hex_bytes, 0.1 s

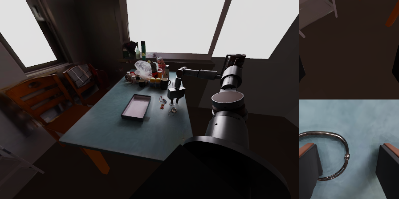R 233 550 725, 0 100 0, 96 0 29, 44. L -737 807 69, -50 65 56, 75 0 66, 72. Base. Head -41 36. Camera 567, 0 58 81, 100 0 0

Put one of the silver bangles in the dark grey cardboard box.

800800800800800800722800800800800800800005800800800800800
